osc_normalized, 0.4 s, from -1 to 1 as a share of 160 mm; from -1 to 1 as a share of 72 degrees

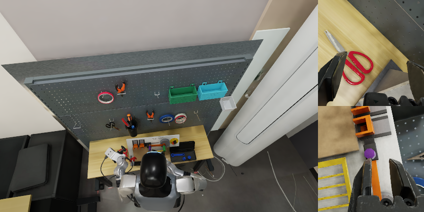R 233 35 222, 69 68 -25, 47 -15 87, 20. L 247 284 188, 69 42 -59, 65 -71 25, 75. Camera -149 -17 1328, 57 2 -82, 4 -100 0

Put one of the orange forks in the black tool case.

[0.087, 0.288, -0.040, -0.117, -0.069, 0.004, 0.52, -0.043, 0.332, -0.309, -0.152, 0.275, 0.146, -0.82]
